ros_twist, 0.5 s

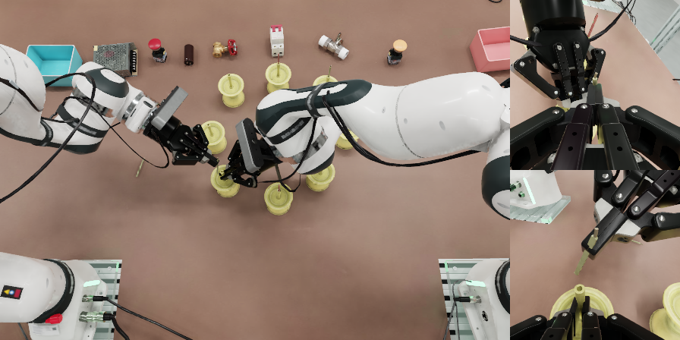R 278 135 92, -19 77 -61, 97 24 0, 8. L 289 158 167, -47 -79 -39, -87 33 38, 3. Camera -36 21 1051, 32 4 -95, 0 -100 -4

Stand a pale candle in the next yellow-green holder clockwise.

right_twist: {linear: {x: 0.000, y: 0.000, z: 0.000}, angular: {x: 0.00, y: 0.00, z: 0.00}}
right_gripper: {position: 0.000}
left_twist: {linear: {x: 0.004, y: -0.019, z: -0.001}, angular: {x: 0.00, y: 0.00, z: 0.00}}
left_gripper: {position: 0.000}
